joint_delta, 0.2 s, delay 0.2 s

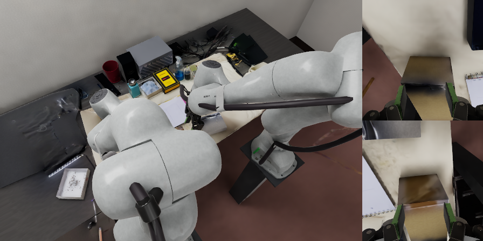R joints -6 -27 53 -162 58 139 104, 258 -25 132, -6 27 -96, -96 24 12, 60. L joints 12 -19 -23 -160 -27 130 -58, 305 204 129, -21 -18 -96, 92 -37 -13, 60. Camera -152 310 1056, 43 -30 -85, -57 -82 0

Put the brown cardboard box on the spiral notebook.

R442682570503508666451499 L496614485487493624509501
